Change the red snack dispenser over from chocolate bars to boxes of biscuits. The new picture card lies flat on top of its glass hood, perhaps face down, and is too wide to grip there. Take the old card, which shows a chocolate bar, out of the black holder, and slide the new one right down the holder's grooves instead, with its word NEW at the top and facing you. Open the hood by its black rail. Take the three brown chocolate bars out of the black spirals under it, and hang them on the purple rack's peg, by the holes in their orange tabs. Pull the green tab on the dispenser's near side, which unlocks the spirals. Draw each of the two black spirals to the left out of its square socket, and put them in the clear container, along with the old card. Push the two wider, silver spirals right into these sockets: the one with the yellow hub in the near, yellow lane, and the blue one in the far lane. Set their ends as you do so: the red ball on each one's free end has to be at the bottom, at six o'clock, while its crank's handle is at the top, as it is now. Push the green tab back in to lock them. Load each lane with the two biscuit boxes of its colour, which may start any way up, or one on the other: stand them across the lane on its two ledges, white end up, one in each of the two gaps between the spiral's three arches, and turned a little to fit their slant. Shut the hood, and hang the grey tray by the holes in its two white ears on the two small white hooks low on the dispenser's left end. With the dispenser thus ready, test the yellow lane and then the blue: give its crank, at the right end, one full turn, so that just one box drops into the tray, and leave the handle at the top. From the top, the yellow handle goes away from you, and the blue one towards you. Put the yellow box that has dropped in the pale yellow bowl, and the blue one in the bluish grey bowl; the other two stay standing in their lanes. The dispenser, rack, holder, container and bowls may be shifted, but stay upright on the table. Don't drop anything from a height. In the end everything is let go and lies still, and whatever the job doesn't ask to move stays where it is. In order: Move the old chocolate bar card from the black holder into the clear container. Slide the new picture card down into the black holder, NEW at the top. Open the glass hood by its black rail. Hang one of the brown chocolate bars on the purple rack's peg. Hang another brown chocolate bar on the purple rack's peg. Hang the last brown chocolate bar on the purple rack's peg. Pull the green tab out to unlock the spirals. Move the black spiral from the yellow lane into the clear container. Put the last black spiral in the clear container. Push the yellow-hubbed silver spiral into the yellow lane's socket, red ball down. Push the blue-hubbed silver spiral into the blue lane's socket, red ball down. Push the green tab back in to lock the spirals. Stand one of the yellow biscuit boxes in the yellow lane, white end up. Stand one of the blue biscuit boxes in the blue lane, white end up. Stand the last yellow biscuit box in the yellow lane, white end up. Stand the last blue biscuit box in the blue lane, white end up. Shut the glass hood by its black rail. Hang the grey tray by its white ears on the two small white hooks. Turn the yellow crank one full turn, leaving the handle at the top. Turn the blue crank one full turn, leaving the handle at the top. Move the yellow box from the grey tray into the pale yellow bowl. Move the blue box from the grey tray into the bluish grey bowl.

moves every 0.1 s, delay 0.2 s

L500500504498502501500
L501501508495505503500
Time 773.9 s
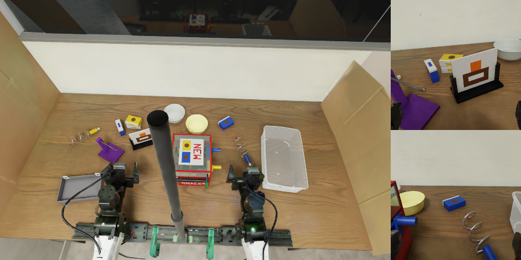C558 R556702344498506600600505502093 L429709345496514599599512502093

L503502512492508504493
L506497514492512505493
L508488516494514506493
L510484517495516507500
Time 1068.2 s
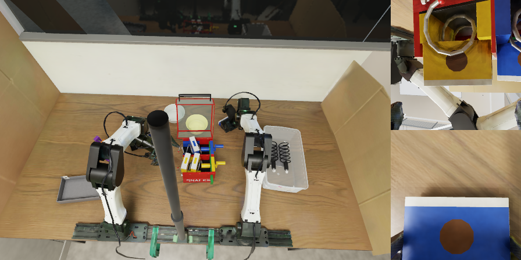C558 R551747425472585544584500554077 L484708353587541473531497595092

R500482497 L505469506524510502494
R500469498 L509458508535515503489
R500457500 L511451508544519503492
R498448495504500500490 L512449509552522503488
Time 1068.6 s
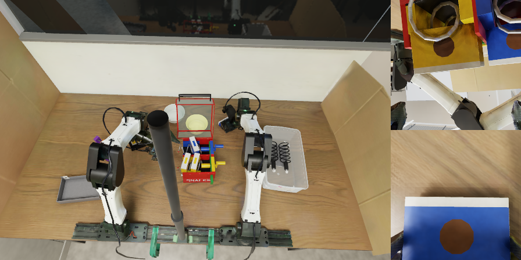C558 R551747423472587540584502554077 L485701356585545474537482591083

R497439492507500500490 L512452509555523504491
R496424479510498502490 L511463508555524504489
R495414467510497504490 L510471508554523505493
R497407458511494507490 L508480509550521505500
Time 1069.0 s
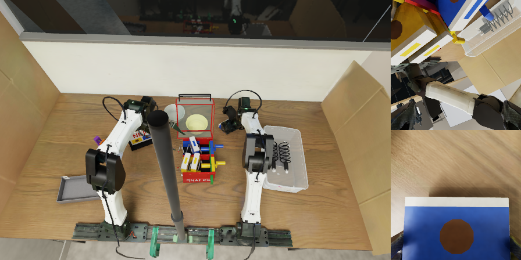C558 R551740415472589536584504554077 L490688359581556482554443562067

R499407455512491511490 L507484507544518505500
R498413453513486515490 L506489504535514504500
R498420452513483518490 L506492501528511503500
R488431455514479521490 L509500497518507503500
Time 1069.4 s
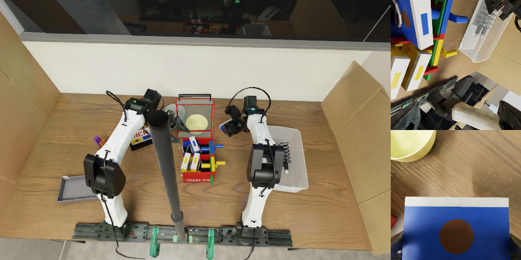C558 R550718398464586536581509558077 L494685363578562493562425521064

R477439458515476524490 L511508495510505503500
R461448459516474526490 L507507494506503503500
R450454459517473529490 L502503495504501502500
R436460459518472530490 L499500496504500502500
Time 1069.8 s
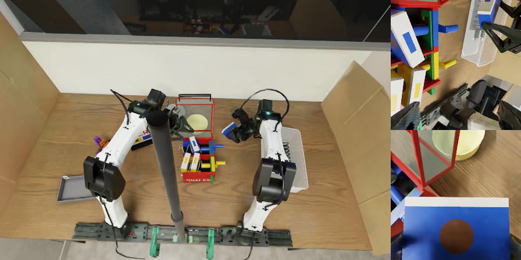C558 R545705383442575531566521572077 L498686364577563496563423507064

R426465459518472531490 L499499495503500502500
R425469465516475529490 L499498495503500502500
R432471469513479527490 L499498495503500501500
R449472476510485522490 L499497496503500501500
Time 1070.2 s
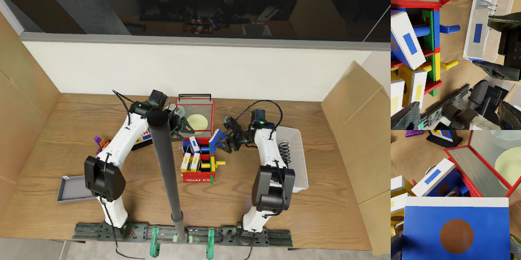C558 R524704371418554520538526589077 L498687364577564496564424507064

R462473480505489518490 L499496497
R479472487503494513490 L500498498
R489473493503496510490 L500500500
R495473496504498508490
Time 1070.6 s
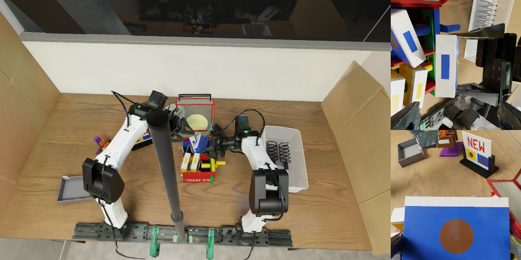C558 R510703366410541511523525594077 L497686363576565498565424505064

R496474497505498507490
R496475497505498506490
R496475497505498506490
R497478498504498505490
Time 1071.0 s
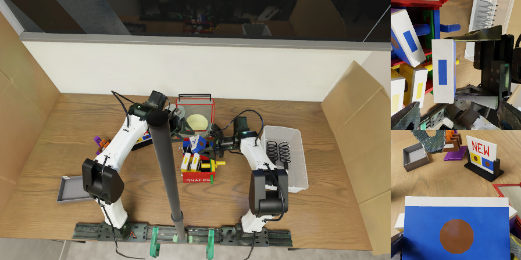C558 R509702365409539511522526594077 L497686363576565498565424505064

R498485500503499504490
R498491502502499502490
R499494503
R500495503
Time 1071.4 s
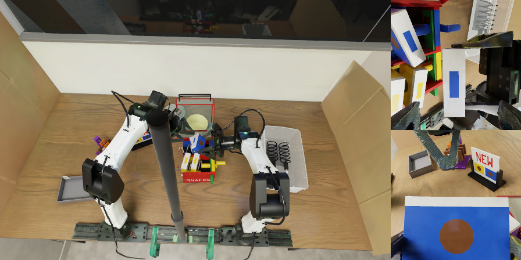C558 R508697364407535510520524595077 L497686363576565498565424505064

R500497502
hold
hold
hold
